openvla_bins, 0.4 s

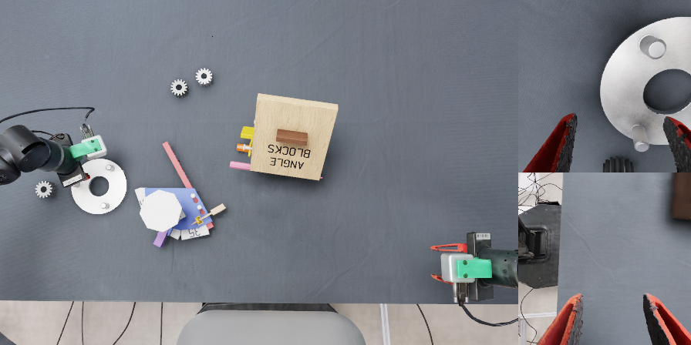R 324 160 715, -55 9 83, 1 -99 12, 40. L -419 -17 942, 1 11 99, 42 90 -10, 61. Camera 995, -1 -11 -99

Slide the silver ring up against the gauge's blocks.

128 128 128 128 128 128 104 125 129 136 127 127 126 158
